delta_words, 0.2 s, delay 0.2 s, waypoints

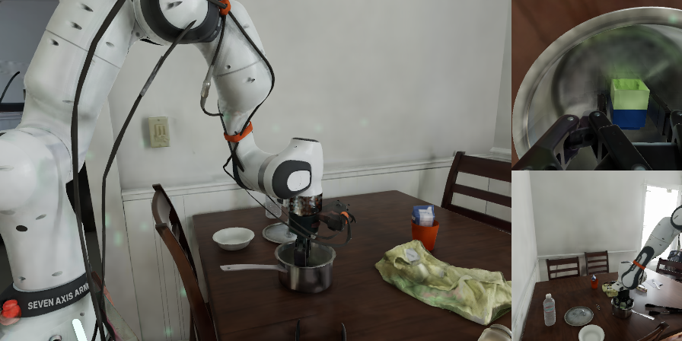R 103 449 781, -2 100 0, -27 0 -96, 43. Camera 476, -1 22 98, 100 4 0

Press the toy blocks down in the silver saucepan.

R right 7 down 8 away 4 tipright 1 close 1
